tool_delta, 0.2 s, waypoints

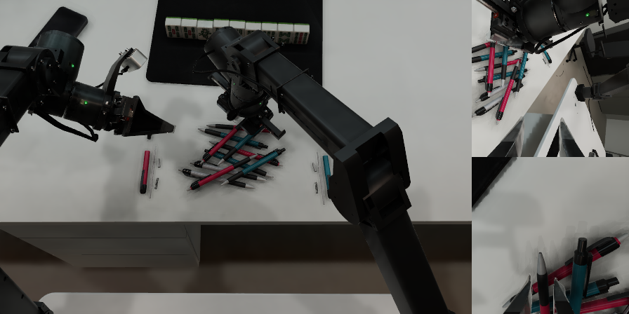R 17 823 404, -4 100 6, 71 7 -70, 20. L -113 675 321, 88 47 -7, 41 -82 -41, 31. Camera 850, 0 93 37, 100 0 0

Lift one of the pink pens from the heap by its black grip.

R501499506501500499480 L500499505500500499499
